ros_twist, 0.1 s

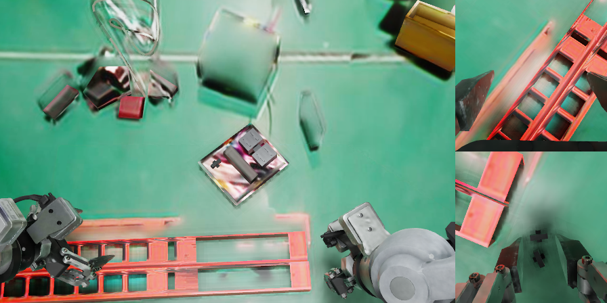R 289 -147 35, 17 11 -98, 54 -84 0, 34. L 330 232 116, 34 -45 -82, -79 -62 1, 88. Camera 116 32 991, 37 0 -93, 0 -100 0

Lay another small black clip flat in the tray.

right_twist: {linear: {x: -0.007, y: -0.006, z: -0.070}, angular: {x: 0.01, y: -0.02, z: 0.11}}
right_gripper: {position: 0.035}
left_twist: {linear: {x: 0.000, y: 0.000, z: 0.000}, angular: {x: 0.00, y: 0.00, z: 0.00}}
left_gripper: {position: 0.088}
